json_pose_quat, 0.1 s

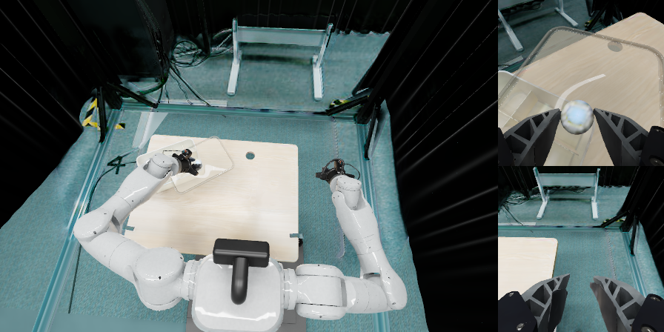R 486 -334 224, 71 0 -70, 0 -100 0, 29. L 521 257 121, 51 -39 -77, -59 -81 1, 37. Camera -27 -16 1273, 43 2 -90, 8 -100 1
{"right": {"position": [0.486, -0.334, 0.224], "rotation": [0.001, -0.923, 0.001, -0.385], "gripper": 0.029}, "left": {"position": [0.521, 0.257, 0.121], "rotation": [0.112, 0.894, -0.291, 0.321], "gripper": 0.037}}

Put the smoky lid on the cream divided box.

{"right": {"rotation": [0.001, -0.923, 0.001, -0.384], "gripper": 0.030}, "left": {"position": [0.525, 0.297, 0.124], "rotation": [0.111, 0.889, -0.305, 0.322], "gripper": 0.000}}
